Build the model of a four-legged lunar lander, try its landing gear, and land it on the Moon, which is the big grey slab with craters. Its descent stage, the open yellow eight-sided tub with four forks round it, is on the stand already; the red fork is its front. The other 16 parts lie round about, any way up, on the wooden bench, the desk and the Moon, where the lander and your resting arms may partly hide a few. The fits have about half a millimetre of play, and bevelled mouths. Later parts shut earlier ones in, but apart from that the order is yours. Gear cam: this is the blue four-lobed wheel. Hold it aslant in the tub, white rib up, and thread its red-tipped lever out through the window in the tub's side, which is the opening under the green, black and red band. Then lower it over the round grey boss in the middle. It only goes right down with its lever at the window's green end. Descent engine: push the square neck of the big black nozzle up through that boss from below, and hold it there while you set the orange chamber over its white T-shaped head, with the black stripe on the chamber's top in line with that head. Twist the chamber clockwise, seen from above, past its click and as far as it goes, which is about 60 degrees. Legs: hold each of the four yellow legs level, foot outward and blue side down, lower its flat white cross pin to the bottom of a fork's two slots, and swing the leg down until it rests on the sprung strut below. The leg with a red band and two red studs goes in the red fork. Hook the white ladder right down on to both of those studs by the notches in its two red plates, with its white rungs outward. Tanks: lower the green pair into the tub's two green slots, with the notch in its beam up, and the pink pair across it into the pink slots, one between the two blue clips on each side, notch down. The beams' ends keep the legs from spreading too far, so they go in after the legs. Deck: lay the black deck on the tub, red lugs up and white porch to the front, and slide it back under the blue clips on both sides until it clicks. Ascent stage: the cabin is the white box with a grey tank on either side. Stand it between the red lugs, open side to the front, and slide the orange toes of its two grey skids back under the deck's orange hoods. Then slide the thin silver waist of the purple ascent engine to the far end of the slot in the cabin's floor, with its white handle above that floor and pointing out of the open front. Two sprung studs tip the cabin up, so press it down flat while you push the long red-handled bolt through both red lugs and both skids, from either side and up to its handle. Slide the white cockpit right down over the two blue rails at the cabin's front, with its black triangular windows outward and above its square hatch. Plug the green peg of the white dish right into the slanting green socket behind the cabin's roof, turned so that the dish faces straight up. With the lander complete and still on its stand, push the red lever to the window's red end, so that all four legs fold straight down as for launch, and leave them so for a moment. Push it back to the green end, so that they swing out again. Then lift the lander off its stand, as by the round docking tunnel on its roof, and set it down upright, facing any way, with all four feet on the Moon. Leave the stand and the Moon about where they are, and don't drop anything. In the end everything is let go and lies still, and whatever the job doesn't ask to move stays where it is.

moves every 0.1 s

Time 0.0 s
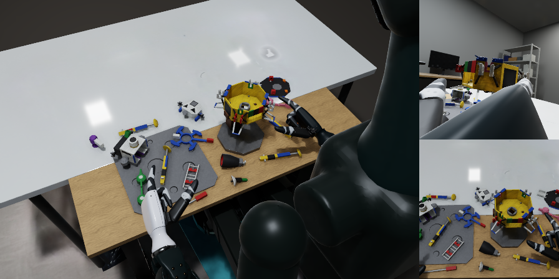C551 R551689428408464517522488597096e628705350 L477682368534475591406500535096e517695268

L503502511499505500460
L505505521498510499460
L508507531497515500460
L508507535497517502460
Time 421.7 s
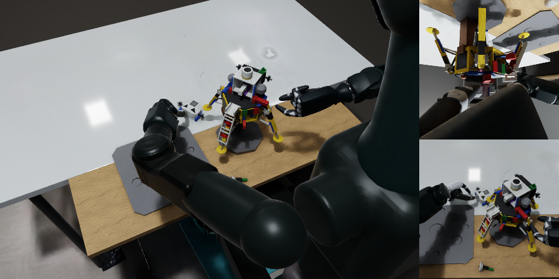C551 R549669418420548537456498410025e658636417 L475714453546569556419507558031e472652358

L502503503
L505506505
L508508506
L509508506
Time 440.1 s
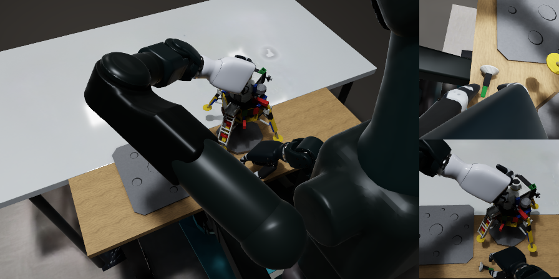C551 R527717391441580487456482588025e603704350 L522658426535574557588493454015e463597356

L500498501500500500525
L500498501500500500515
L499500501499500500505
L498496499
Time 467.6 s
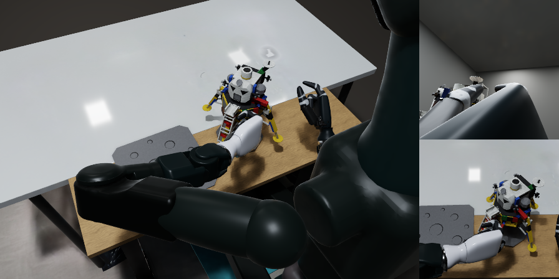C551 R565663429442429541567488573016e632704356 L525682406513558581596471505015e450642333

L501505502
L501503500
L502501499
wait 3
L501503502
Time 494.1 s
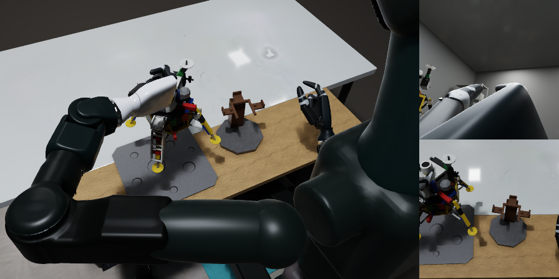C551 R565663429442429541567488573017e632704356 L473641409518534592598497482028e440620306

L485532492497497500490
L486535491496497500490e501521492
L483535490498497500490e501525491
L487529492498498498490
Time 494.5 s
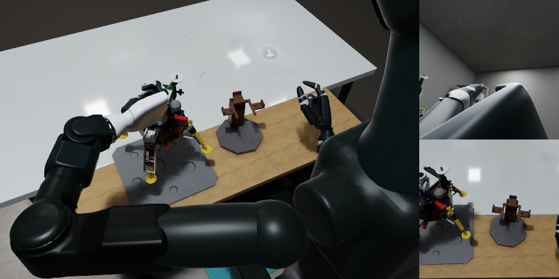C551 R565663429442429541567488573018e632704356 L467651407514535593599497486028e440626303

L490534492497498499490
L493531494
L494526495
L497525496e503521497
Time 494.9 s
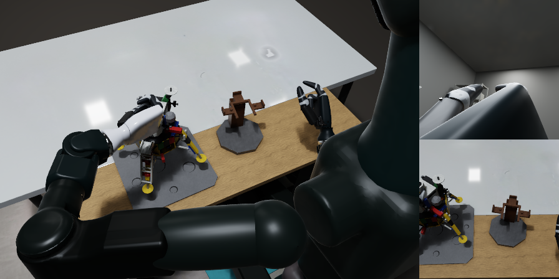C551 R565663429442429541567488573018e632704356 L463660405513535593599497488028e441631302

L500523497e504523498
L500521497
L501519497
L502516497
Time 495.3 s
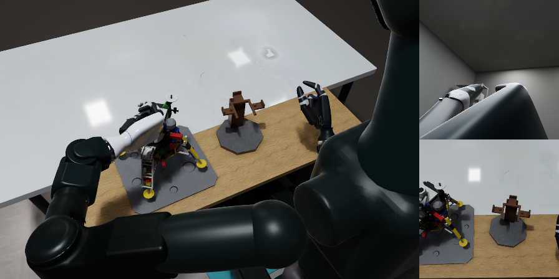C551 R565663429442429541567488573018e632704356 L463665405513536593599496488028e442637302

L502513498
L501513498e504515498
L501513498e504517498
L501514497
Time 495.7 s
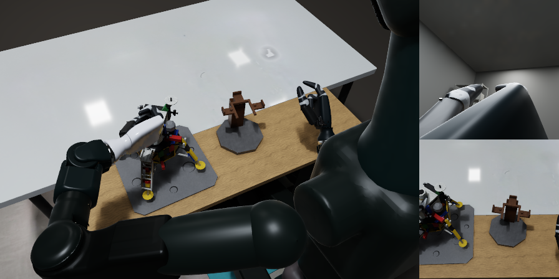C551 R565663429442429541567488573018e632704356 L463668405512535593599497488028e443640302

L502513497
L502510497
L502505498
L501504498
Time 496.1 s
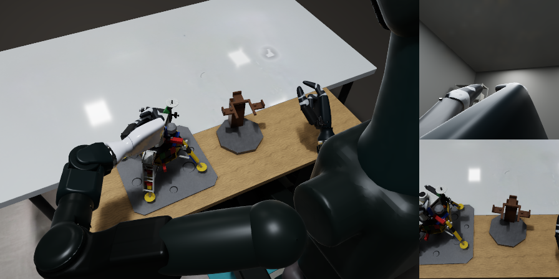C551 R565663429442429541567488573018e632704356 L463670405513536593599496488028e443642302

L502504498
L502504498
L502504498
L501503499
L501502499
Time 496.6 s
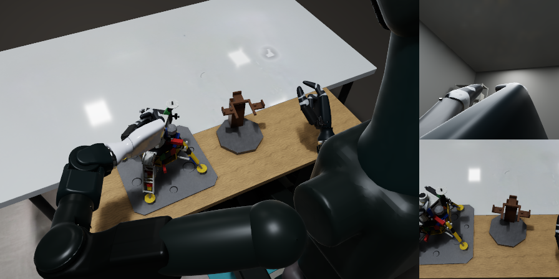C551 R565663429442429541567488573018e632704356 L463670404513536592599496487028e443642302

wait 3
L500503500
L500504501499499499490
L500505501
L500506500
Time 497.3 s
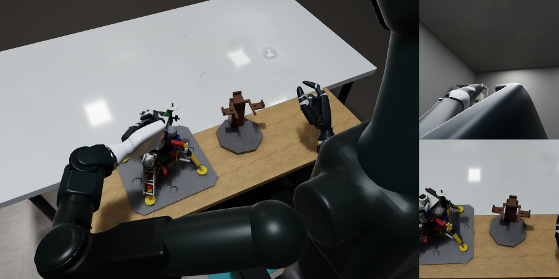C551 R565663429442429541567488573018e632704356 L464672404513537592599496488028e443642301

L499505500
L499505500e503511499
L499504501e504512500
L499506500
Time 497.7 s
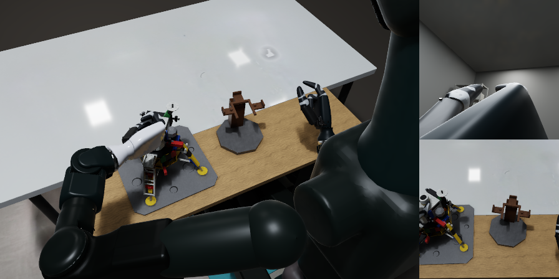C551 R565663429442429541567488573018e632704356 L463673404512537592599496488028e444645301

L499507500
L499507499
L499508499
L499509499
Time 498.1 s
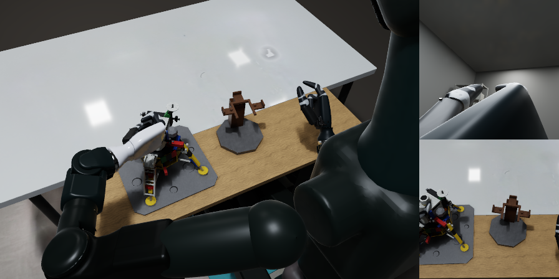C551 R565663429442429541567488573018e632704356 L463674405513536593599495488028e444646302

L500509498
L500507498
L500507498
L499507498
L499507498
L500506498
L501505499
L500500500500500500490
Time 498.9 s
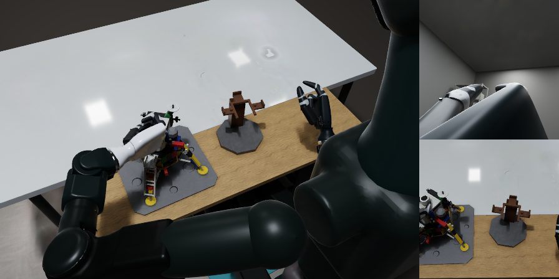C551 R565663429442429541567488573018e632704356 L464674405513536593599496488028e445647302

L500500500
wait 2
L500501500500500500525
L500501500500500500525
L500501500500500500520
L499501500499500500506
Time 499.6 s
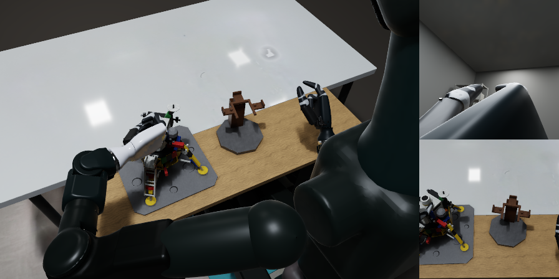C551 R565663429442429541567488573018e632704356 L464674405513535593599495488040e445647302

hold
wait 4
L500498497
L500495495
L499492491
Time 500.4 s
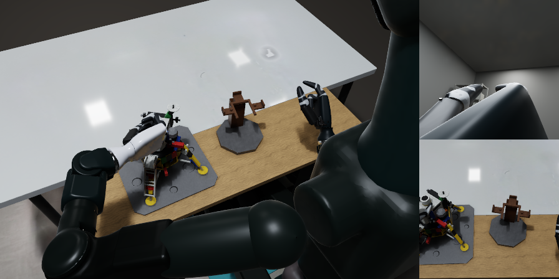C551 R565663429442429541567488573018e632704356 L464674404513536592599495487041e444646301

L499490487
L498485481
L497481478
L487480475e499487474
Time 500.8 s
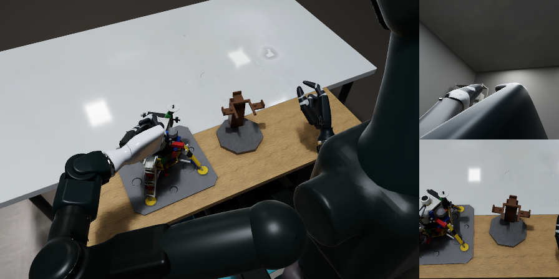C551 R565663429442429541567488573018e632704356 L464667397514536592599495487041e443641294

L478483474e500488475
L481489480
L481494482
L483494483
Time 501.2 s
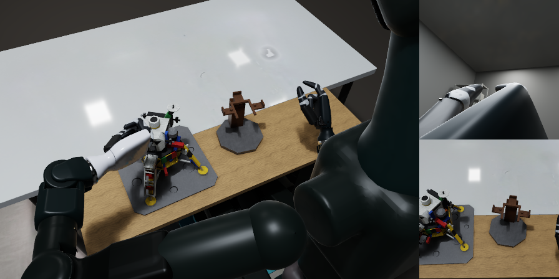C551 R565663429442429541567488573018e632704356 L457663389514536592599495487041e443637288

L483495484
L486495487
L492497493e502502493
L493498494e500497496
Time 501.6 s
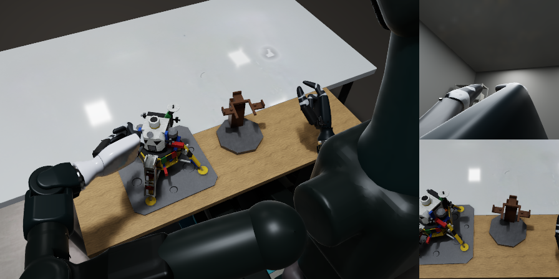C551 R565663429442429541567488573018e632704356 L452661385513536592599495488041e443635285

L493498494
L493499493
L493496495
L493496495
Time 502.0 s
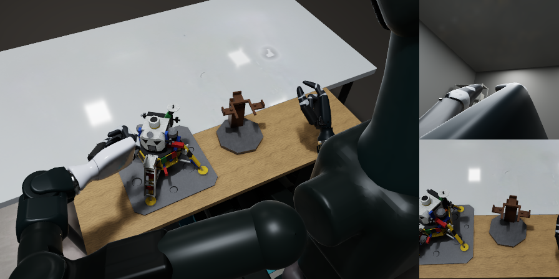C551 R565663429442429541567488573018e632704356 L450661383513536592599494488041e442630285

L493496496
L494496496
L497497497
L498498499
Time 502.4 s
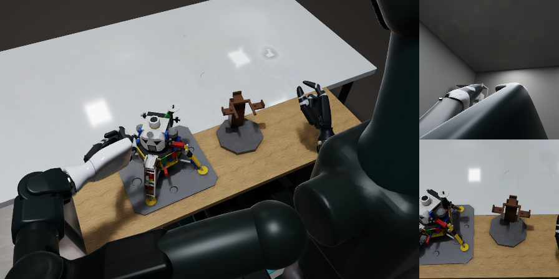C551 R565663429442429541567488573018e632704356 L449661382512537592599495489041e442628284

hold
hold
hold
hold
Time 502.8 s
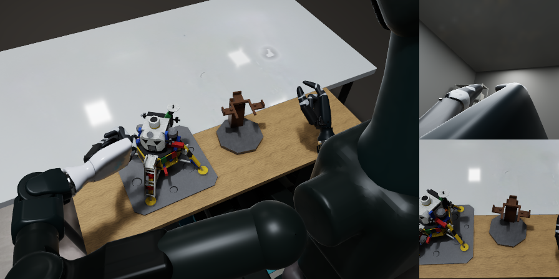C551 R565663429442429541567488573018e632704356 L448661382512536592599495489041e442628284

hold
hold
hold
hold
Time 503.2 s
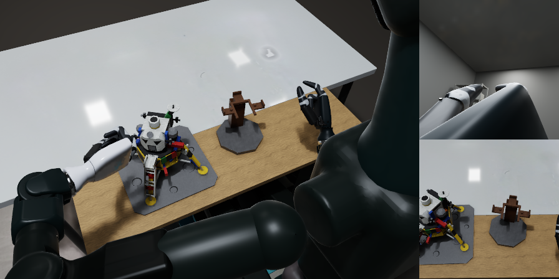C551 R565663429442429541567488573018e632704356 L448661382512536592599495489041e442628284

hold
hold
hold
hold
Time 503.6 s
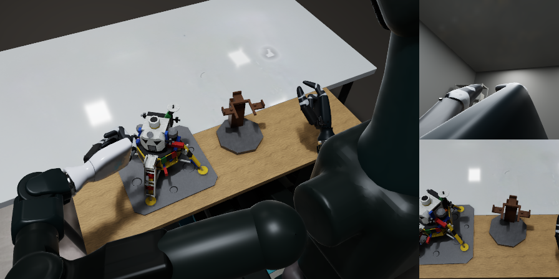C551 R565663429442429541567488573018e632704356 L448661382512536592599495489041e442628284

hold
hold
hold
hold
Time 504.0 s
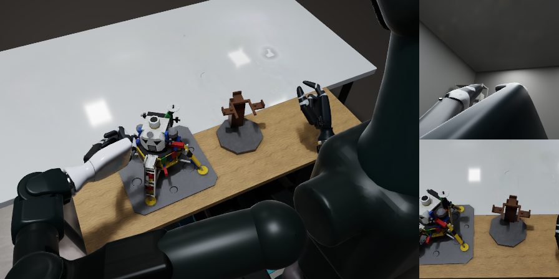C551 R565663429442429541567488573018e632704356 L448661382512536592599495489041e442628284

done
